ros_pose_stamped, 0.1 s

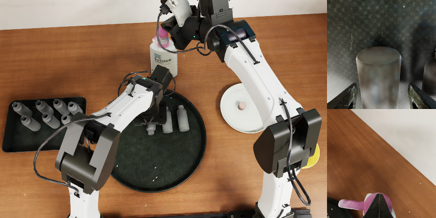R 517 2 277, 53 68 -51, 79 -61 0, 0. L 334 62 25, 2 1 -100, -2 -100 -1, 51. Camera 24 20 891, 37 0 -93, -5 -100 -2
right_pose: {position: {x: 0.5172, y: 0.0017, z: 0.2773}, orientation: {x: -0.782, y: -0.381, z: -0.443, w: 0.219}}
right_gripper: {position: 0.0000}
left_pose: {position: {x: 0.3338, y: 0.0618, z: 0.0249}, orientation: {x: -1.000, y: 0.012, z: -0.008, w: 0.006}}
left_gripper: {position: 0.0509}

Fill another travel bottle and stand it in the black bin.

right_pose: {position: {x: 0.5174, y: 0.0015, z: 0.2774}, orientation: {x: -0.782, y: -0.380, z: -0.444, w: 0.218}}
right_gripper: {position: 0.0002}
left_pose: {position: {x: 0.3341, y: 0.0617, z: 0.0247}, orientation: {x: -1.000, y: 0.014, z: -0.009, w: 0.005}}
left_gripper: {position: 0.0508}
